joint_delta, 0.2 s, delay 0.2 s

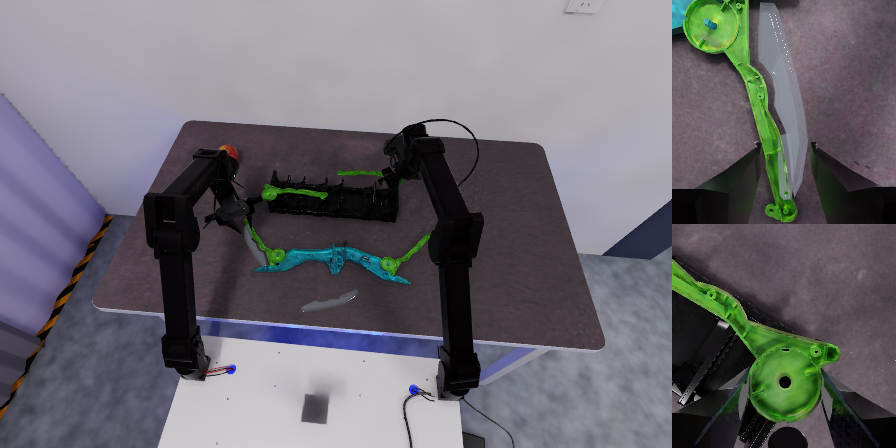R joints 10 140 139 -62 -7 -18, 562 -182 125, 40 20 -89, 50 -87 3, 45. L joints 0 129 108 -80 14 157, 393 267 60, -19 -24 -95, -42 89 -14, 34. Camera -180 -47 941, 57 4 -82, 7 -100 0

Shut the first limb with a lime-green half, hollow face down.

R527433416464467571488 L490385359602580504500
